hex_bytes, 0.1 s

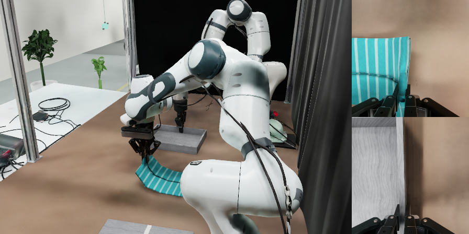R 31 731 1695, 4 100 -1, 30 0 95, 9. L -126 663 1227, 1 100 1, -96 0 27, 12. Camera 758, 0 36 93, 100 0 0

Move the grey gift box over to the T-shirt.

800800800800800800FF18097BF7AB800800800FFF
